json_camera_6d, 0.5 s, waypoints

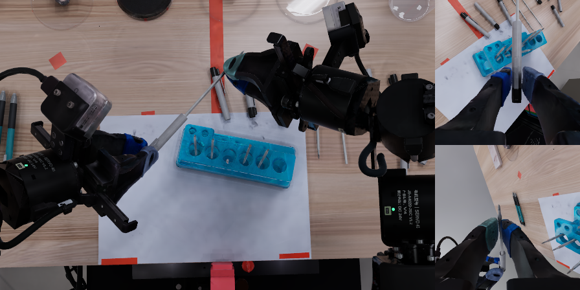R 14 -83 533, -80 -31 51, 36 42 83, 2. L -74 6 518, 69 -23 68, 68 55 -49, 9. Camera 698, 0 -13 -99
{"right": {"position": [0.014, -0.083, 0.533], "rotation": [0.473, -0.852, 0.226, 0.362, 0.421, 0.832], "gripper": 0.002}, "left": {"position": [-0.074, 0.006, 0.518], "rotation": [0.259, -0.804, -0.535, 0.676, 0.547, -0.495], "gripper": 0.009}}

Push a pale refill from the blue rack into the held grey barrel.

{"right": {"position": [-0.015, -0.051, 0.528], "rotation": [0.467, -0.854, 0.227, 0.362, 0.419, 0.833], "gripper": 0.000}, "left": {"position": [-0.074, 0.006, 0.518], "rotation": [0.257, -0.805, -0.535, 0.676, 0.546, -0.496], "gripper": 0.000}}
